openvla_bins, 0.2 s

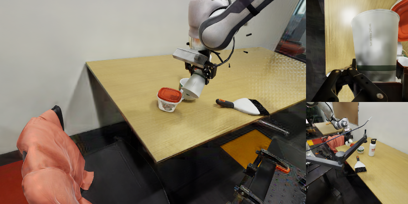R 207 -97 832, 16 71 69, -71 -40 58, 69. Camera 541, 14 -82 -55

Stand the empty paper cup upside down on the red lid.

109 120 128 151 149 114 202
